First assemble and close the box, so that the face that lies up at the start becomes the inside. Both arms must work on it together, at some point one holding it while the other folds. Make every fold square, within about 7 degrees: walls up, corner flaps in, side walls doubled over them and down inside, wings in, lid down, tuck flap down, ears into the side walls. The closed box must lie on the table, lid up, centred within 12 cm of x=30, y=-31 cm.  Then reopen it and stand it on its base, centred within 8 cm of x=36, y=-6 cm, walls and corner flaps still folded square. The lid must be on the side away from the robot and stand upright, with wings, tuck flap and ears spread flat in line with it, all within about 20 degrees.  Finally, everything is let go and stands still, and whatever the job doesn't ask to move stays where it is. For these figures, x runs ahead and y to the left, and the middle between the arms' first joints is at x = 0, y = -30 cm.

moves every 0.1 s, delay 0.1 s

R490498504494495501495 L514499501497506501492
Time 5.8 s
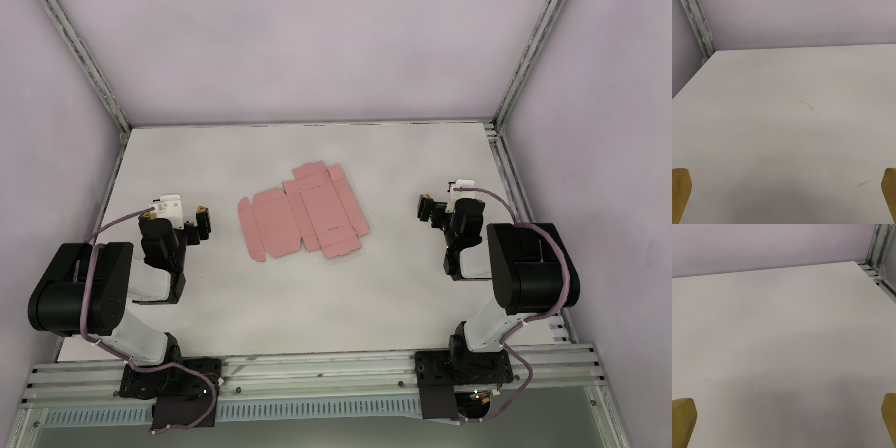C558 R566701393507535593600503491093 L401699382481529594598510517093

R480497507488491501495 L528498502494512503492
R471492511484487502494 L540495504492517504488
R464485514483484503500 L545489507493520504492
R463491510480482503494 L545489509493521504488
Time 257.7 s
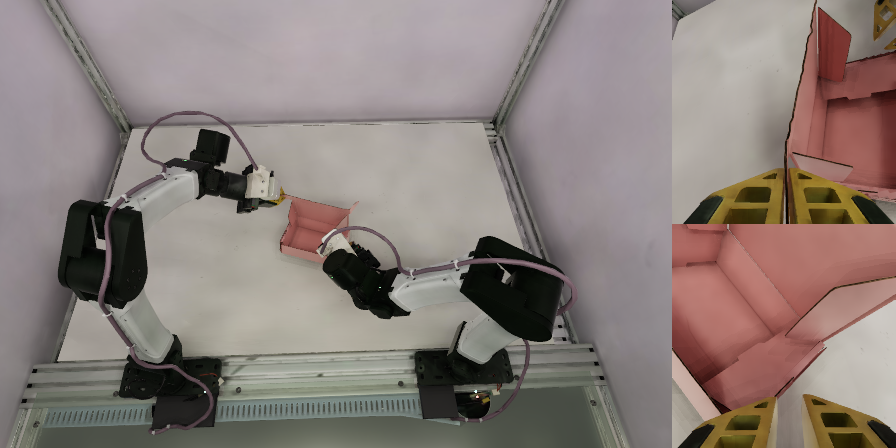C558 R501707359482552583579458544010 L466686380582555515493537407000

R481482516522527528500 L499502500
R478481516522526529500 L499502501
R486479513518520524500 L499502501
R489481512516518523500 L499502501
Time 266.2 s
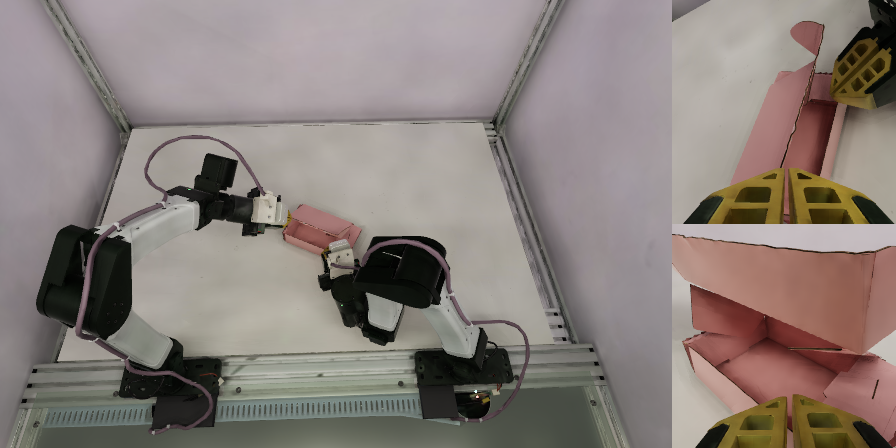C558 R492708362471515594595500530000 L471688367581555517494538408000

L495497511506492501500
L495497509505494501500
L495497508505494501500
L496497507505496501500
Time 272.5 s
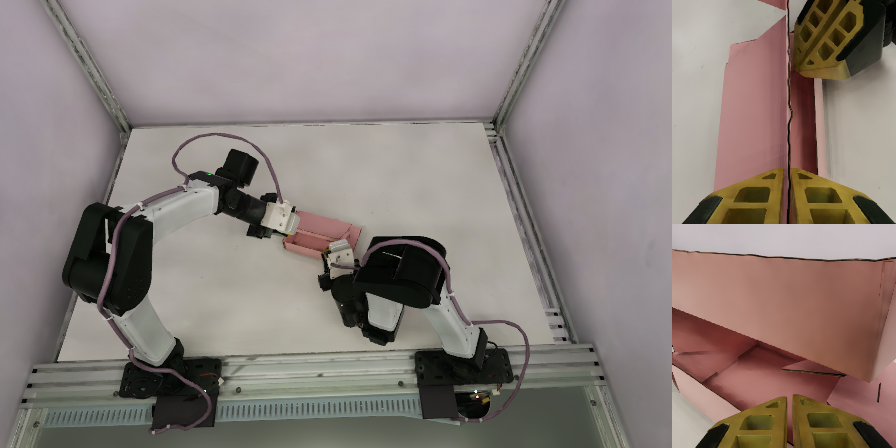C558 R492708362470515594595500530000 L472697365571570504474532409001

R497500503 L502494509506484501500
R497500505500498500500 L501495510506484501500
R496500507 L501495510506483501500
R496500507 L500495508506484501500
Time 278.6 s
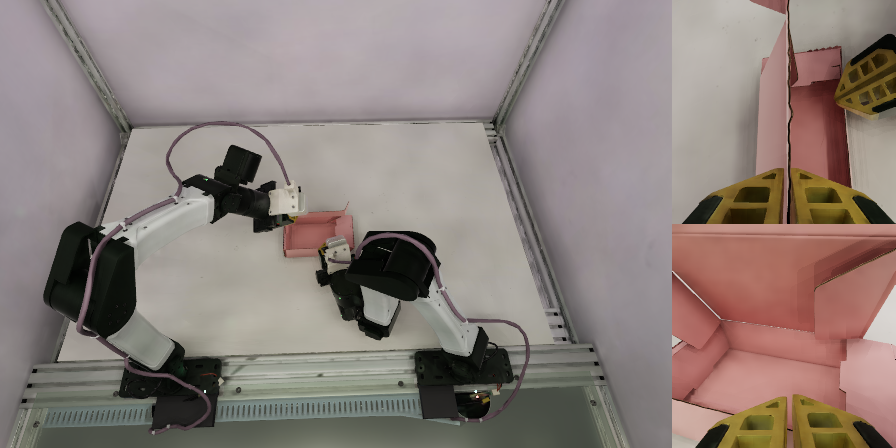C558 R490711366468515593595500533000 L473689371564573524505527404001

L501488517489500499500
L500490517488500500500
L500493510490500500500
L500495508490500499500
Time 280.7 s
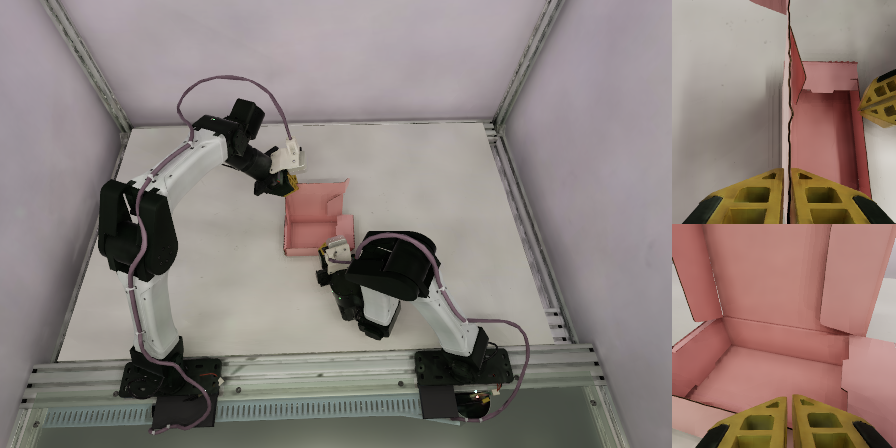C558 R490711366468515594595500532000 L473684385565576503504501400001

hold
hold
hold
hold
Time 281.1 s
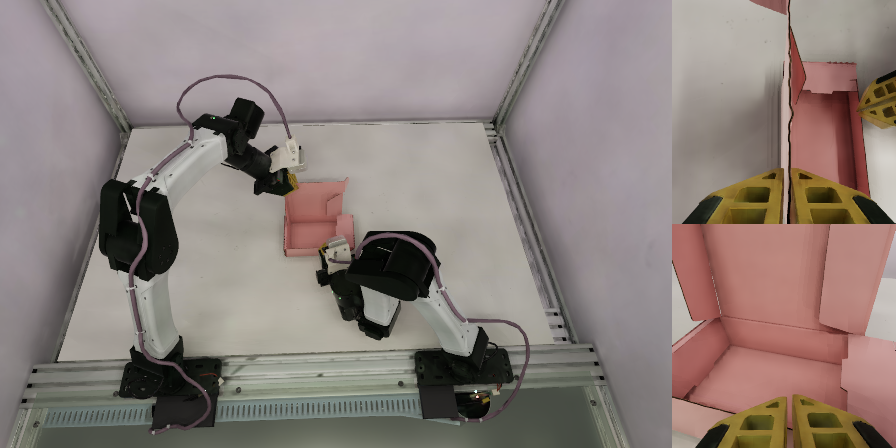C558 R490711366468515594595500532000 L473684385565576503505499400001

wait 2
R500497499
R500493499
R500490499
R500486500
R498482502494505501514
R496478503489511502509 L499502500
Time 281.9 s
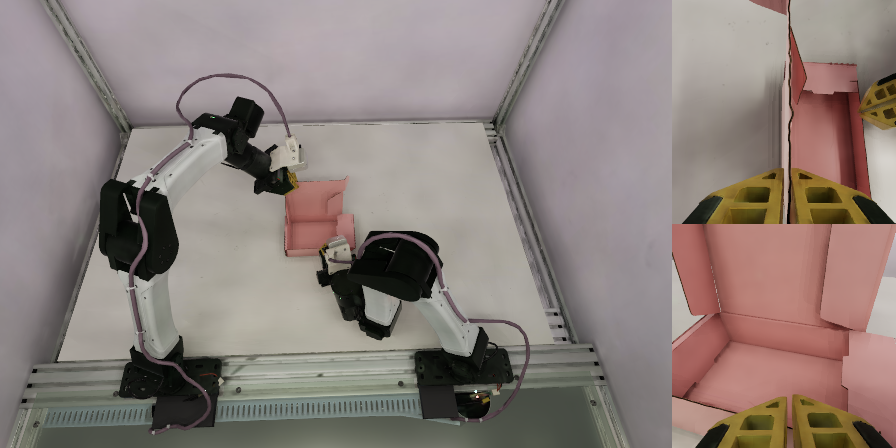C558 R490711365468517593594499533001 L474683385566575503506499400001

R495474507486516504511 L499503500
R496471511487521506500 L498503500
R500473513489525505511 L498503500
R506476513490527503508 L498503500
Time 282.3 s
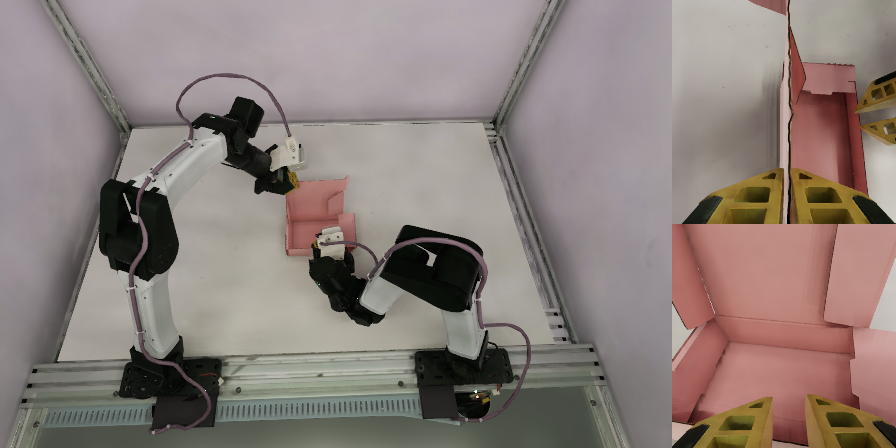C558 R488708367479533592598502521016 L474683385566575503506499400001

R509475513494529502511 L498503500
R511471514497530502508 L498504500
R512469514502529502511 L498503500
R513473513504526500508 L498503500
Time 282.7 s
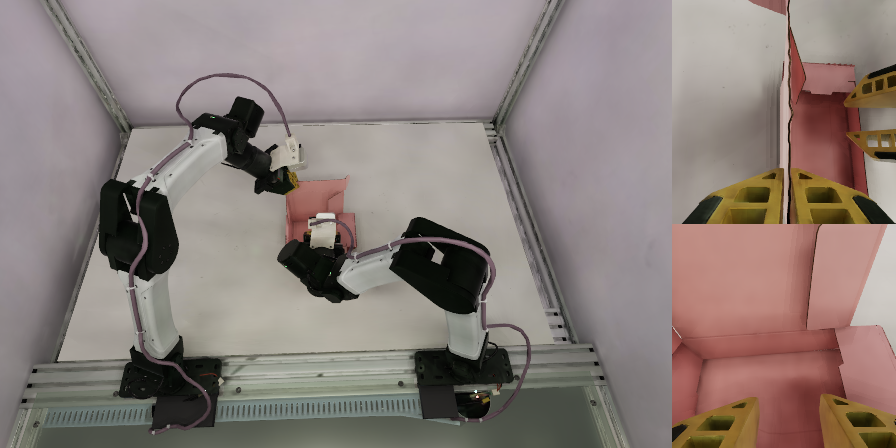C558 R488705371502544590600503497030 L474683385566575503506499400001

R515480510506523497500 L498503500
R513481507507517498500 L498503500
R510477509510515499507 L498503499
R507473512512515499507 L499503499
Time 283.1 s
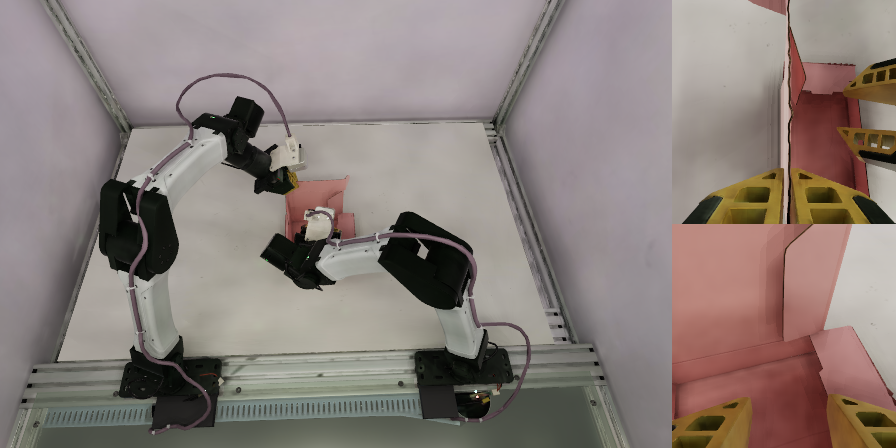C558 R490705373519546586598499479038 L474683385566575503506500400001

R503471515514516499500 L499502499
R504470515514515499500 L499502499
R505472511513511499500 L499502498
R506473509511507500500 L500502498
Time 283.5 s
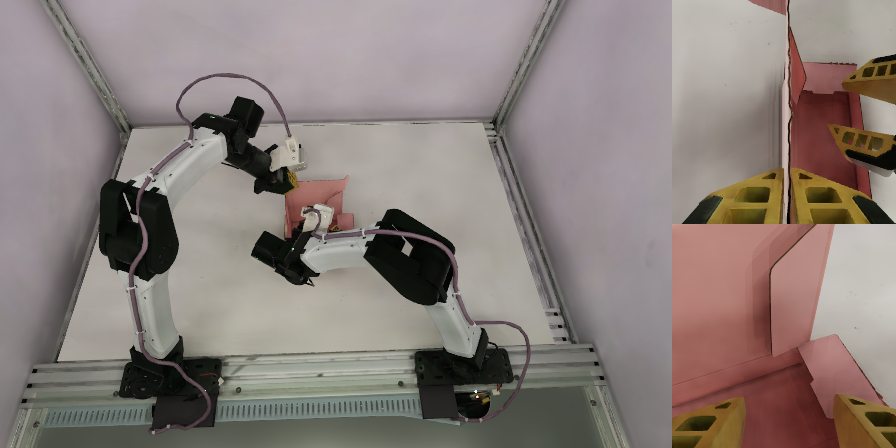C558 R491704375531543585594498467043 L473683385565575504505500400001

R503475508511505500500 L500501498
R499475509510503501500 L500500499
R497475509510503502500
R496475510510502502500
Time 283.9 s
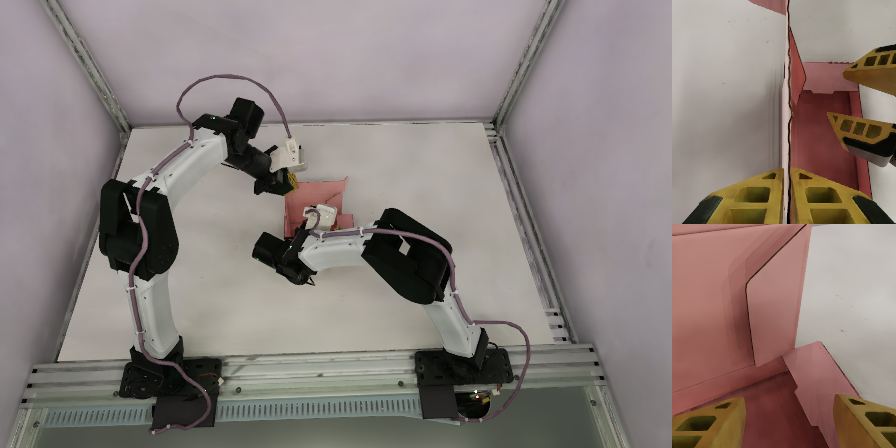C558 R493704375534541584593497464043 L473684385565576503506500400001

R497478509509502502500
R499484506507501501500
R499488504505501501500
R497491502504500502500
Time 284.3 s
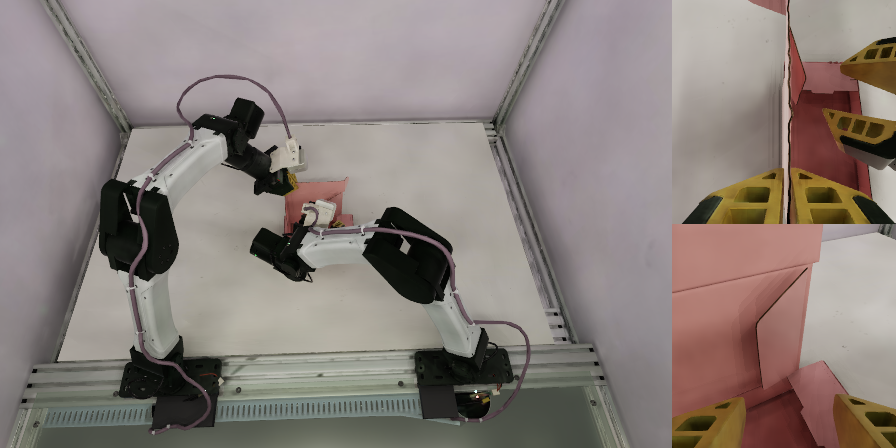C558 R493700376536536586593499462043 L473684385565576503506499400001

R497493502502500502500
R497496501
R497497500
R498498500
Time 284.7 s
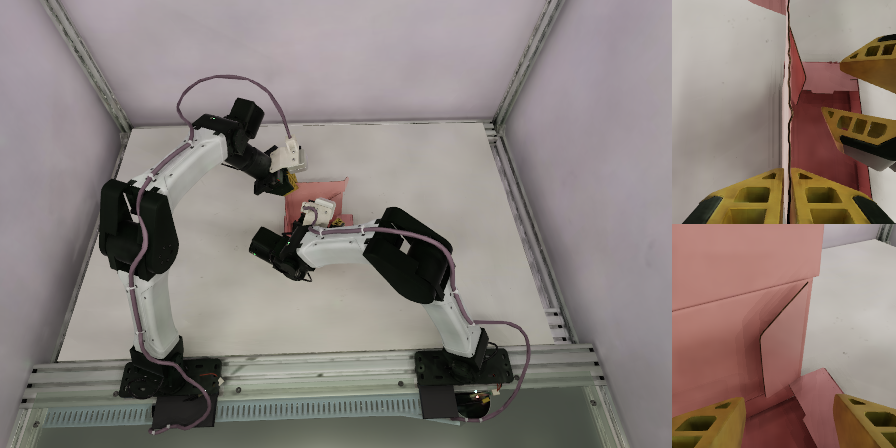C558 R492698377536534587592500462043 L473684385565576503506499400001

hold
hold
hold
hold
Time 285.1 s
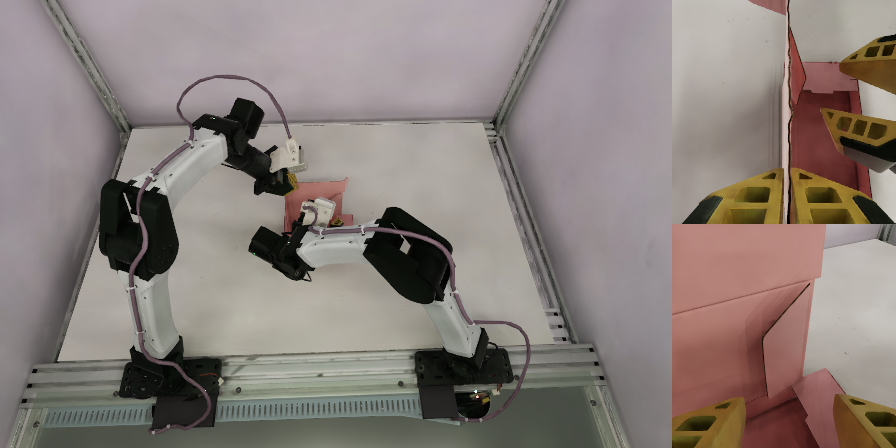C558 R492698377536534587592501462043 L473684385565576503506499400001

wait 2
R501499504
R502498508
R504499512
R506500515
R506503512
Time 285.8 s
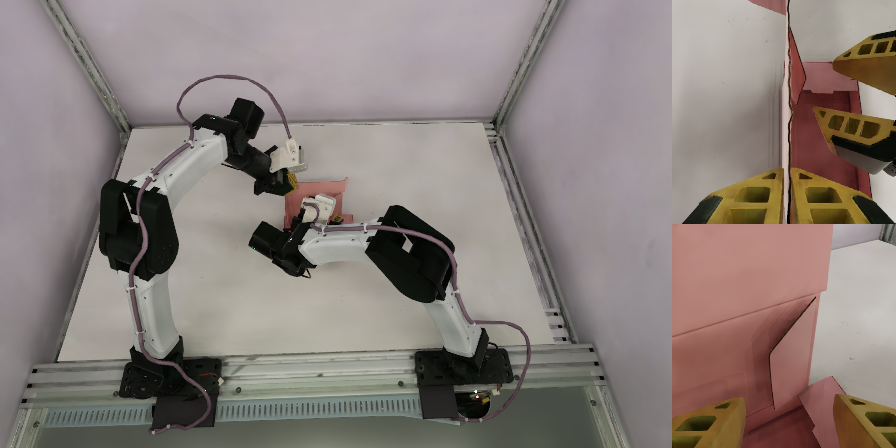C558 R492697380535534587592503461043 L473684385565576503506499400001

R506505509498499498500
R505506505497498498500
R505508504497498498500
R508508502497498498500
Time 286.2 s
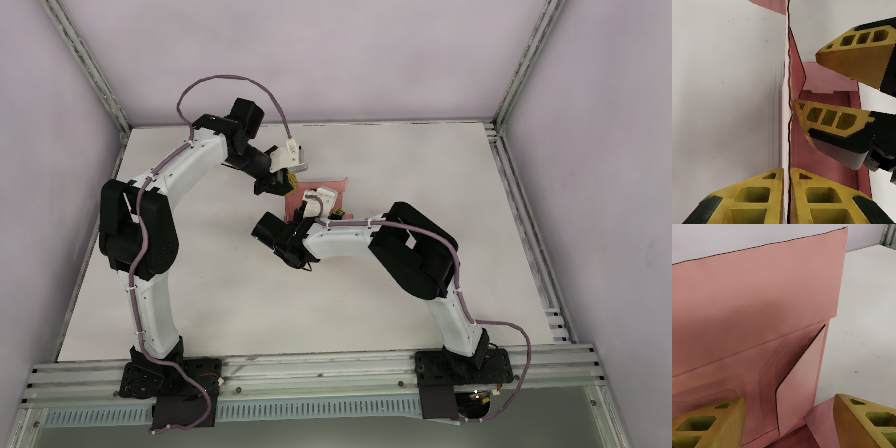C558 R493695383536533587592504461043 L473684385565576503506499400001

R510509501497499498500
R512509500496499498500
R512509499497499498500
R514509495497499499500
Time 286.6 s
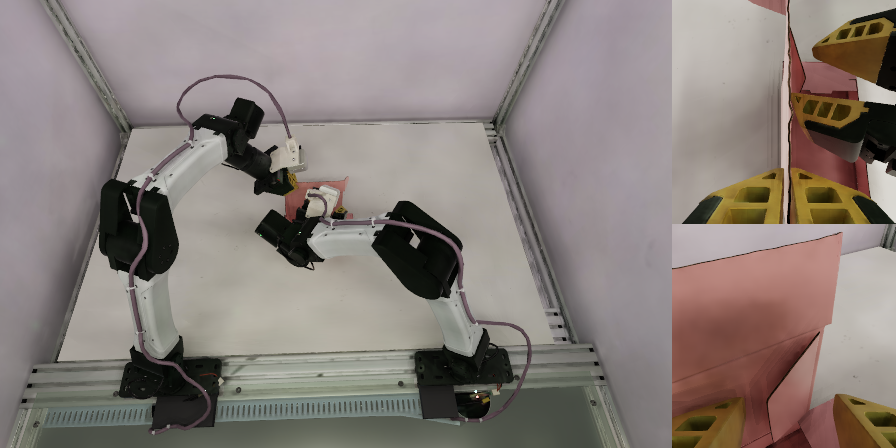C558 R494695384535533588592503461043 L473684385565576503506500400001

R514510491497499499500
R514509489497499499500
R514510489497499499500
R513510490497499499500
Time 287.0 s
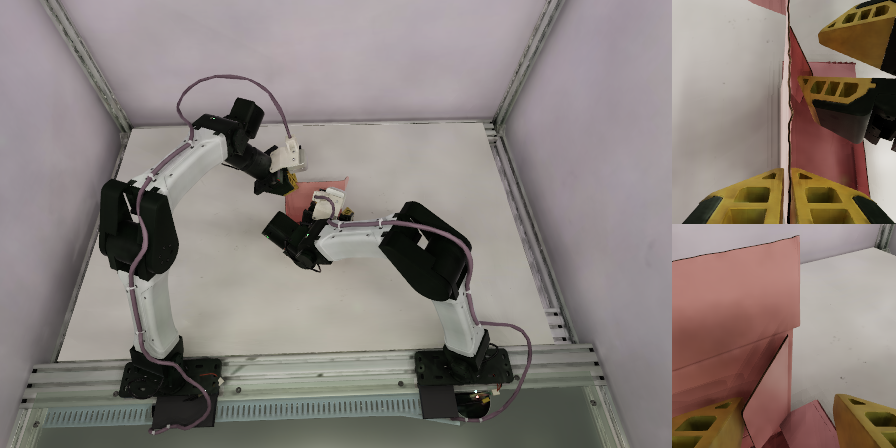C558 R498695382536533587592503461043 L473684385565576503506500400001

R512510492497499499500
R511510494497499499500
R511510495
R507512499497493499500
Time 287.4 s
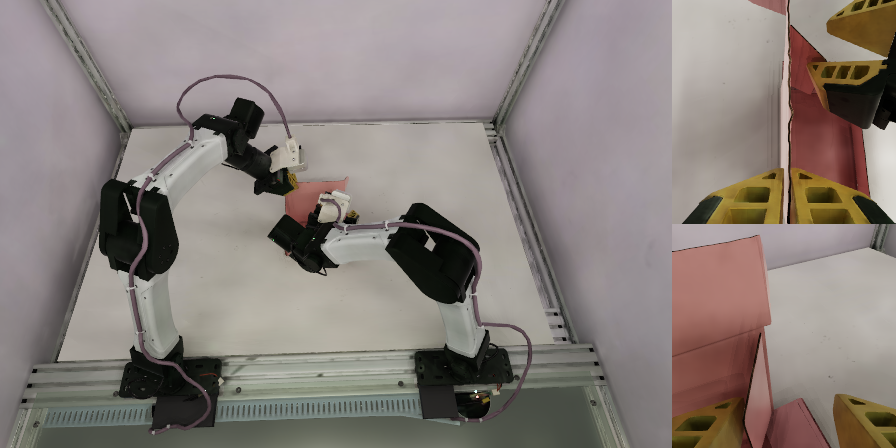C558 R501695381536533587592503461043 L473684385565576503506500400001

R503513503496487499500
R499513507496484500500
R492510510497482501500
R488507510498483502500
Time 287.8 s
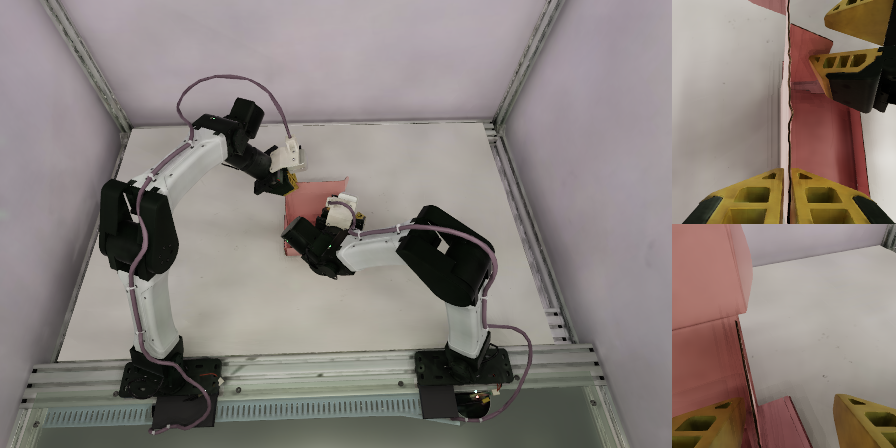C558 R504698381529535589595500469043 L473684385565576503506500400001

R487507508498483501500
R487507508498482501500
R489507507498483501500
R491506505498487501500
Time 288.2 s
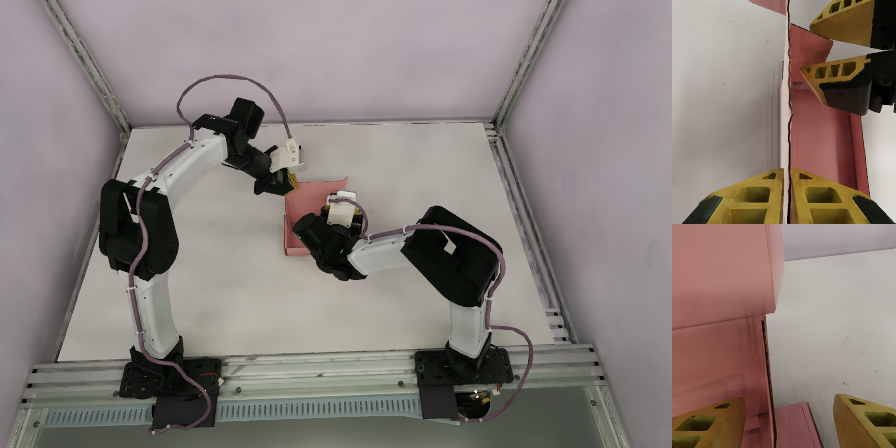C558 R502699383517536592598500482043 L473684385565576503506500400001

R492504502499491502500
R493504500499494502500
R496505499499495501500
R498506498499496501500
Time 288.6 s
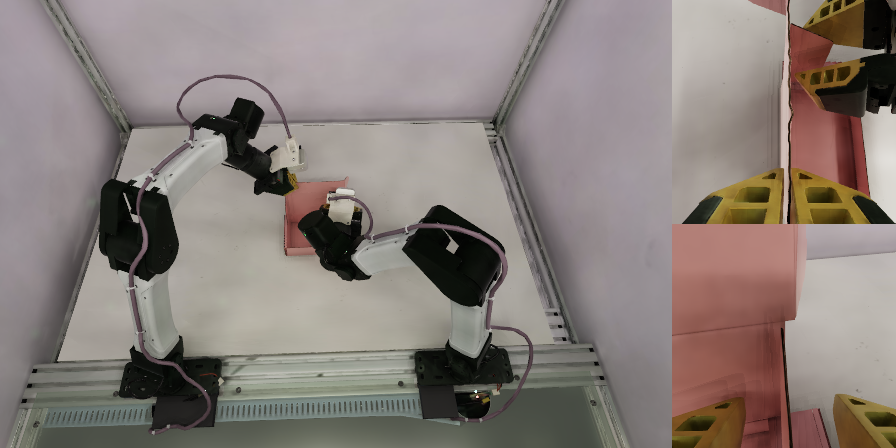C558 R500699385511537592599501488043 L473684385565576503506500400001

R499505498499497501500
R499503499
hold
hold
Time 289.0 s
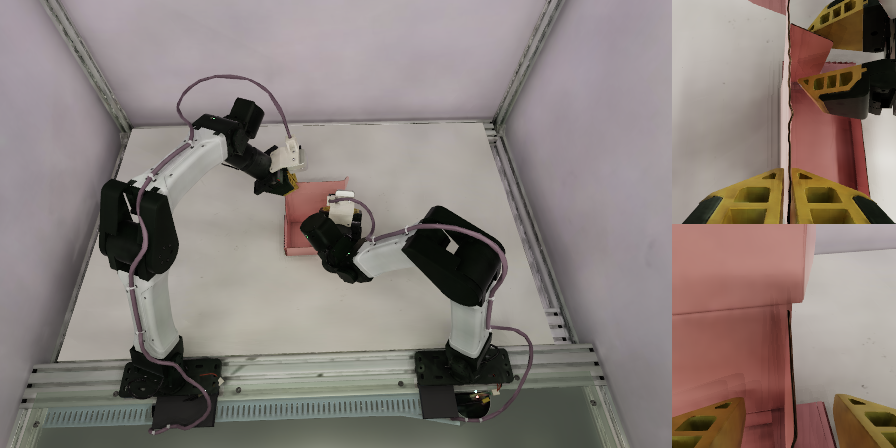C558 R500701384507538592600501492043 L473684385565576503506500400001

hold
hold
hold
R503501500499497500486
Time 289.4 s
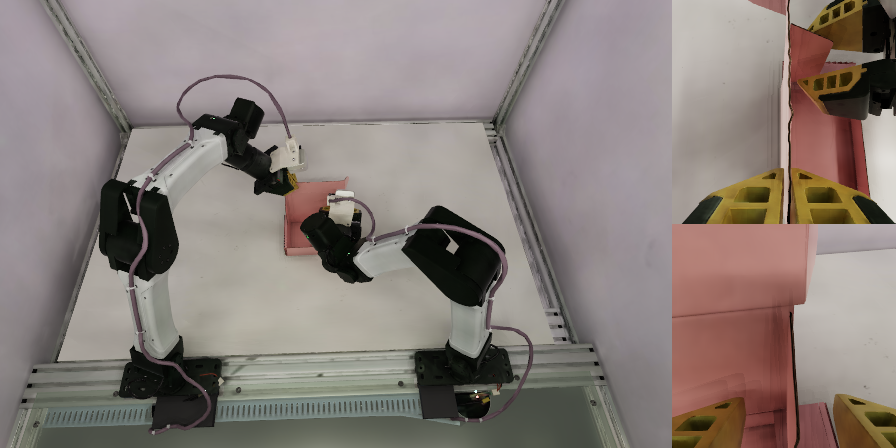C558 R500701384507538592600502492043 L473684385565576503506500400001

R505501500499494500486
R506501501499492500478
R503500502499490501484
R498499502500484500492
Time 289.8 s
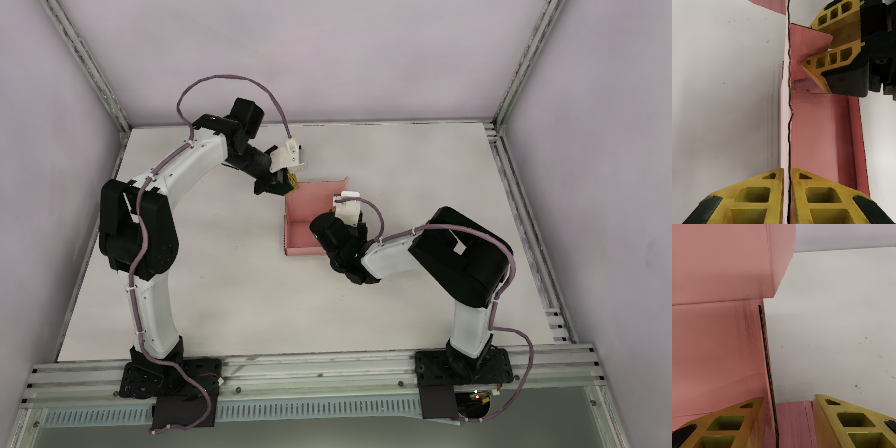C558 R503701384504539592600501496018 L473684385565576503506500400001

R496498502500479500500
R494497502501475500500
R491495503502473500500
R487493503502471500500
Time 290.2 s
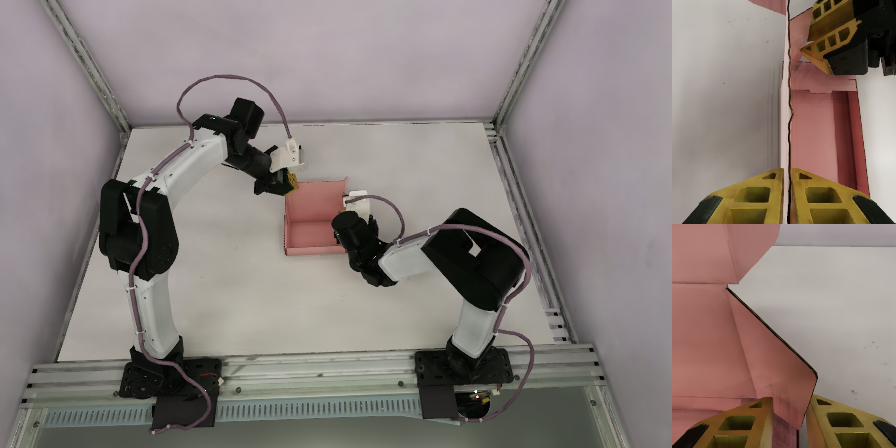C558 R506703384489542590599500512014 L473684385565576503506500400001

R485492502503470500500
R485492502503469501500
R485493500503469501500
R485493499503469501500
